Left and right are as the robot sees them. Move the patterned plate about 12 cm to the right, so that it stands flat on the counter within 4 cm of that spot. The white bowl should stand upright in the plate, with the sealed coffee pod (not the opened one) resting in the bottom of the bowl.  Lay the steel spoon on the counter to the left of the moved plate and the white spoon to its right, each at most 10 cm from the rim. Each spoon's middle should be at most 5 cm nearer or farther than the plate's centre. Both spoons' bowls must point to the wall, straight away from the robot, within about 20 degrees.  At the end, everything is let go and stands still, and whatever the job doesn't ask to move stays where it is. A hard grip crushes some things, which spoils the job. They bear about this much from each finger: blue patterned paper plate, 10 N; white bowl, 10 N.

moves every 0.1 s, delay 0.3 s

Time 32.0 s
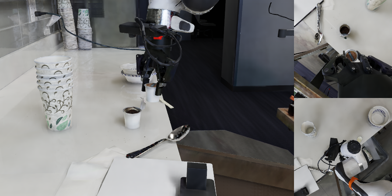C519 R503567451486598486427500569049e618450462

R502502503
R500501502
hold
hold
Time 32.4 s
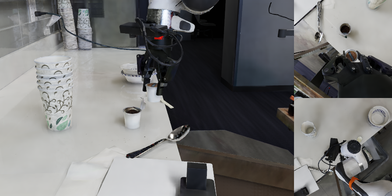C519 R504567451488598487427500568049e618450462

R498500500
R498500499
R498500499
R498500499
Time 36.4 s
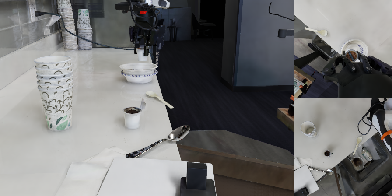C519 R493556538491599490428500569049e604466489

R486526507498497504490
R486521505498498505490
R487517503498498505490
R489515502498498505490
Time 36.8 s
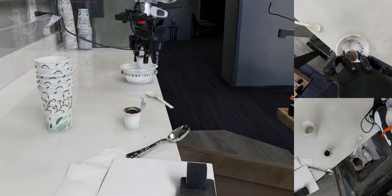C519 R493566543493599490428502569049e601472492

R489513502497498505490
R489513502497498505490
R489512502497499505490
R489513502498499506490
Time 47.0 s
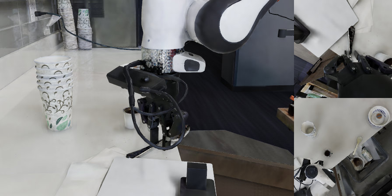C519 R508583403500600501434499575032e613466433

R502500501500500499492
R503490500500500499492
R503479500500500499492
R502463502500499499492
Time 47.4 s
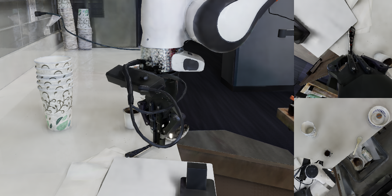C519 R507582403499600500434499575009e613466432

R503448503499498499492
R503439510499491499492
R503436518500485498492e516474517
R504445521501484498492e514477517
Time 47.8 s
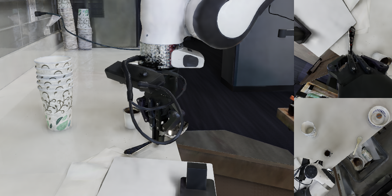C519 R506579403499600501433499575009e614466432

R504455521501485499492
R506472515501490499492
R507485510501494499492
R507493507501497498492
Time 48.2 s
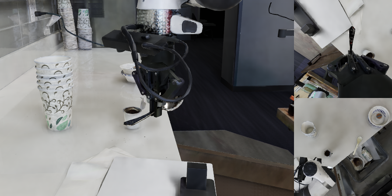C519 R505562407499600499423500564009e617460435

R507496507
R507496507
R506495506
R505495505
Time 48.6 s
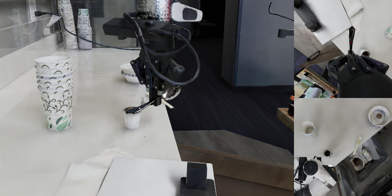C519 R505559407499600499421500561009e618459436

R504495503
R504496501
R503497499
R503499499
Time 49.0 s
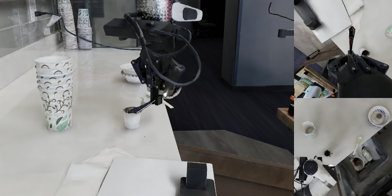C519 R506558409500600501420500560009e618458437

R503501499
R502502500
R501502500
hold
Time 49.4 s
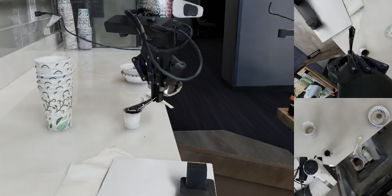C519 R506557409501600500420500560009e618458438

hold
hold
hold
hold
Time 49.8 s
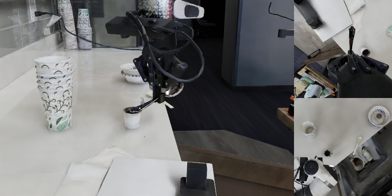C519 R507558409501600500420501560009e619458438

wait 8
R498496508501495500492
R497491515501490500492
R494486527500482500492
R493482537499476500492
R493483544499473499492
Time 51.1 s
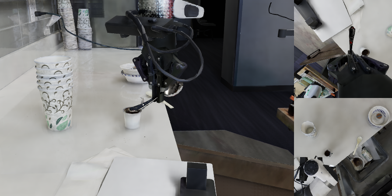C519 R506557410500600501419499558009e619457439

R495487545499471498492
R497494543499470498492
R498500541499469497492
R498505540500469497492
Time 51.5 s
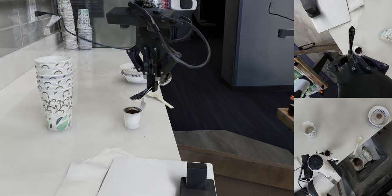C519 R502553421498600501408498538009e618456442

R497508540500469498492
R496510540499469498492
R495510541499469499492
R493510541499469499492
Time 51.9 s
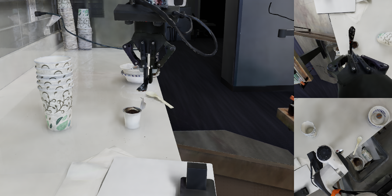C519 R501553434499600501401499510009e617455447

R492510541499469499492
R491511541500469499492
R490512541500470500492
R488514542500470500492
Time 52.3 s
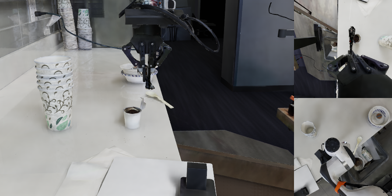C519 R499555445500600501401500485009e615455451

R488516542500469500492
R487517543500469499492
R486517543500469499492
R484516543500469499492
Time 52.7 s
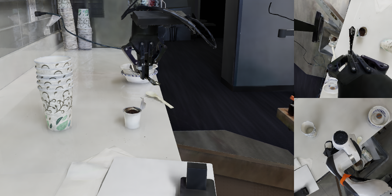C519 R498558459499600500411499454009e613455456

R482515543501469500492
R480515543501469500492
R480515543501470500492
R480515544500470500492
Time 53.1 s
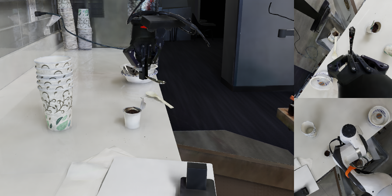C519 R497561469500600500425500433009e610457460

R480516544500469500492
R480516545500469500492
R479516545501469499492
R479516545501469499492
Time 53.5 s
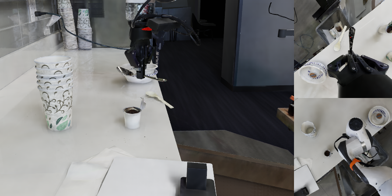C519 R495563482499600500447499415009e607459465

R480516545501469499492
R482521542500471499492
R484525537500475498492
R485526532500478498492
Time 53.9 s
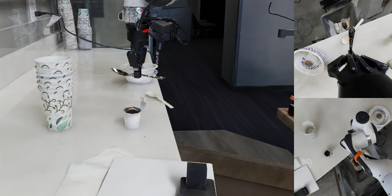C519 R491567496498600500478500403009e603464471

R487521521500485498492
R488521513500490499492
R490520507500494499492
R491520505500495499492
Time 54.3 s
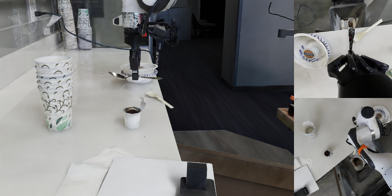C519 R489572505499600500498500400009e600468475

R491519506500496499492
R490518507500496500492
R490518508500497500492
R490517508500497500492
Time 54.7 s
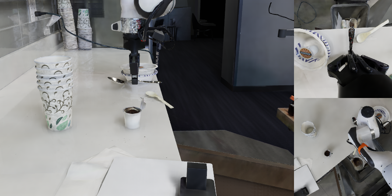C519 R489576505500600500501500400009e598470476

R491517508500497500492
R491515507500497500492
R491512507
R491510507e493513509
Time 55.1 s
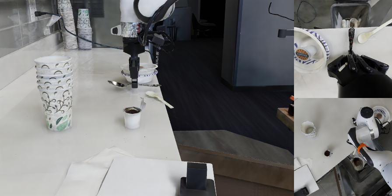C519 R489579505500600500502500400009e597472476

R491508507
R491507507
R492507508
R493506507
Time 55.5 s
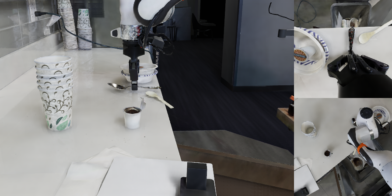C519 R489580505500600500503500400009e597473477

R494504504
R496502501
R498499499
R501499499
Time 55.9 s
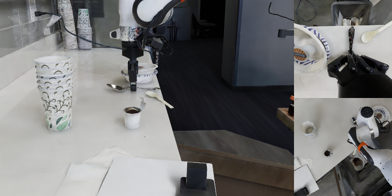C519 R487582507500600500503500400009e596475478

R503499499
R503499499
R503499499
R503499499
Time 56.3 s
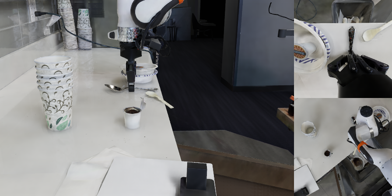C519 R486582507500600500504500400009e595476478

R502499500
R502499500
R502499500
R502499500
R502499500500500500526
R502499500500500500526
R502499500500500500524
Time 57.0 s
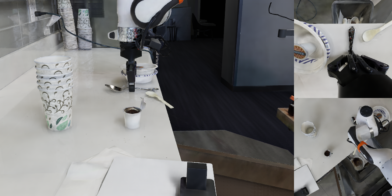C519 R486582507500600500504500400009e595476478

R502499499500500500514
R501486499
R502473499
R507465493500508502500
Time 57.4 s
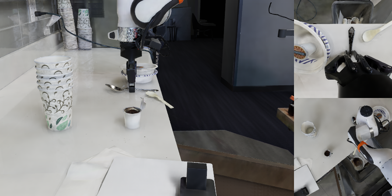C519 R486582507500600500504500400032e595476478

R513461487500515504500
R520471480500521505500
R526483475501525506500
R528494473501527507500
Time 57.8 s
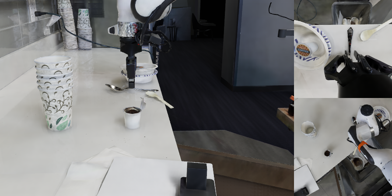C519 R486577507499600500502500400034e597473478

R530499473502528507500
R531501474502529508500
R531499475502529508500
R531498476502529508500
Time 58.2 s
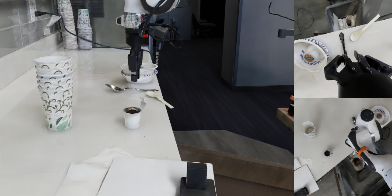C519 R491571500495600502478501403034e604463473

R531496477503528508500
R530496478504528508500
R530496479504528508500
R529496478504528507500
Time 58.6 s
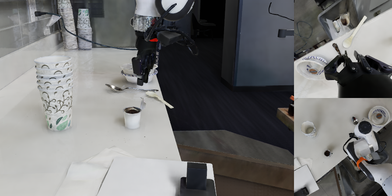C519 R498572492490599507453501412034e610457467

R529497479504528507500
R526503481504528507500
R523509483504526507500
R518509489503520506500
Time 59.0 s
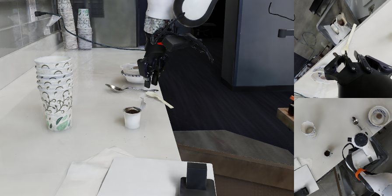C519 R504572486488598514434502425034e615453462

R511512496502513505500
R504512502501508504500
R500512506501506504500
R497512507501504504500
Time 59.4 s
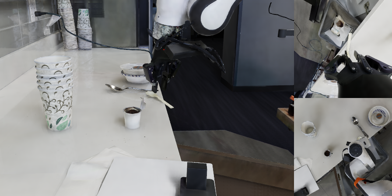C519 R510575480488597521418503442034e618451458

R496513506501503503500
R495513505501503503500
R495513505500503503500
R494513505500503503500
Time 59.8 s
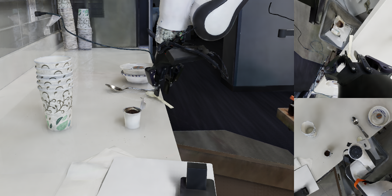C519 R511577481488597521417502444034e618451457

R494511504500503503500
R494508503499503504500
R494505501499503504500
R494504500499503503500
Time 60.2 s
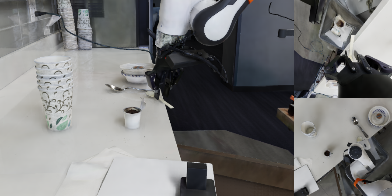C519 R511581482489597523417503445034e616452456

R495503500499503503500
R495503500499503503500
R496503500499503503500
R498503500
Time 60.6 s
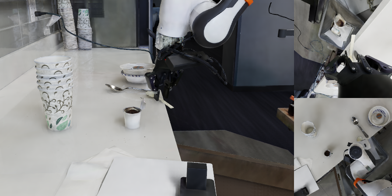C519 R511581482488597523417503445034e616453456

R499502501
hold
hold
hold
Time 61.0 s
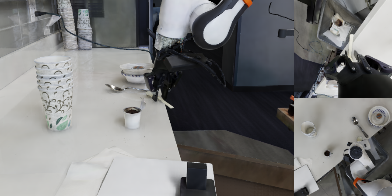C519 R510582482486597522415500447034e615453456

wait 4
R501499499500500500466
R501499500500500500466
R501499500500500500470
R502499499500500499480
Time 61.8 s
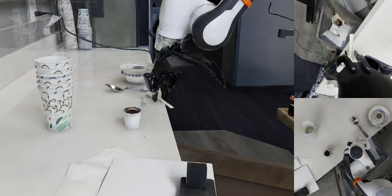C519 R510582483486596522415500447031e615454456

R502499499500500499490
R502499499500500499491
R502486499500499499491
R502473499
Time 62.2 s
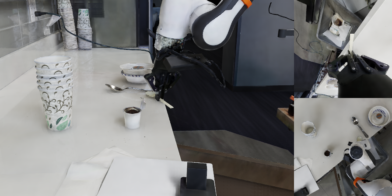C519 R509582483486596522415500447010e616453456

R501458507501493500491
R499447514501486500491
R500450519502482500491
R502458521502482499491
R505474515501487499491
R506487509501491498491
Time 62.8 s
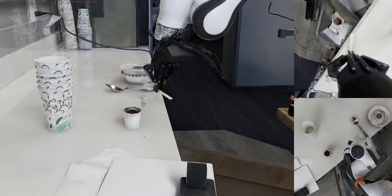C519 R507571485482596522420498440010e620450458

R505495504501495498491
R504498501501496498491
R503498501501497498491
R503497501501497498491
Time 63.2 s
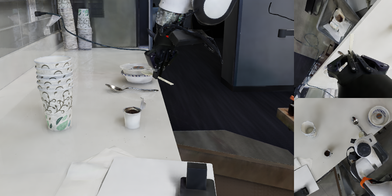C519 R508565488480596520425498434010e623447461

R502497501
R501497501
R500497501
R500498501
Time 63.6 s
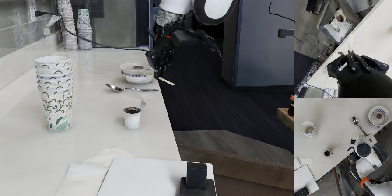C519 R509565488481596521427500432010e624446462

hold
hold
hold
hold
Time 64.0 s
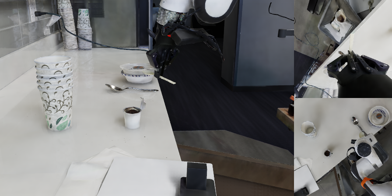C519 R509564489481596520427500431010e624446462

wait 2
R496497513501497501491
R493493527501493501491
R490491540501490501491
R486489547501488502491
R484490547500487503491
R485493532499490503491
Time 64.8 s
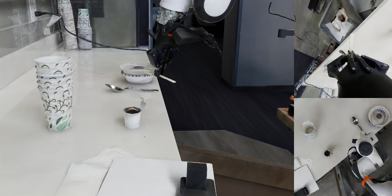C519 R509563494481596521431502428010e624446464

R484497531499490504491
R482500532500489504491
R480502539500488504491
R482503533500491503491
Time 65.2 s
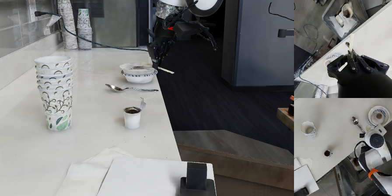C519 R507560508478596519440502420010e623446469

R480505536501491503491
R478506538501489503491
R476506543501488504491
R479506536501491504491
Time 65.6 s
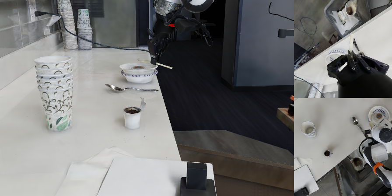C519 R506559518475596516449501414010e622447473

R479507539501491504491
R478507540501490504491
R476506544501488504491
R478506537501491503491
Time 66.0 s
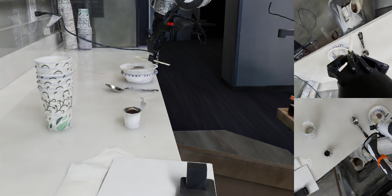C519 R503559528473595514457501410010e619449477

R479507539500491503491
R478508539500490502491
R477507543499488502491
R480507536499491502491
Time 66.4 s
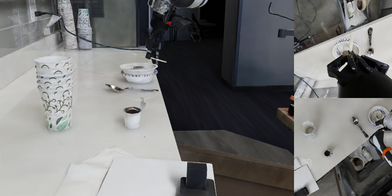C519 R500558541469594512468501405010e616453483

R480508539499490502491
R479508540499489503491
R477508544499488503491
R479508536499491503491
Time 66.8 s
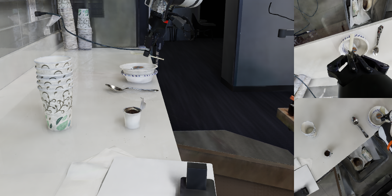C519 R498558551467594508478501403010e614456488

R478512538499491503491
R477515539499490503491
R475517543499488503491
R477528540499490503491
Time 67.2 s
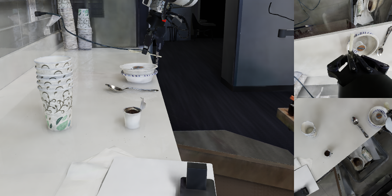C519 R496558563466594504489501401010e611462496

R478536534499492503491
R479541525499494503491
R480537517500495503491
R481532510500497502491
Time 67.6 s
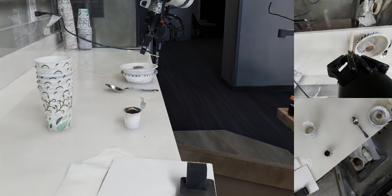C519 R494562574465594500500500400010e608470504

R483527505
R485522503
R487520502
R489519503500500503491
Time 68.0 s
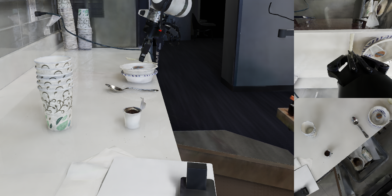C519 R492571578465594499504500400010e605477508

R489518503500500503491
R489518504500500503491
R489518504500501504491
R489516504500501504491
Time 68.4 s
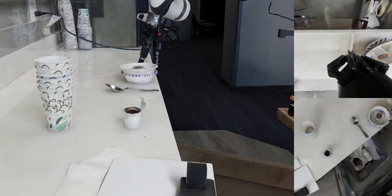C519 R491574578465594498505500400010e604480509

R489514504501501504491
R489511504501501503491
R489509504501501503491
R489509504501501503491
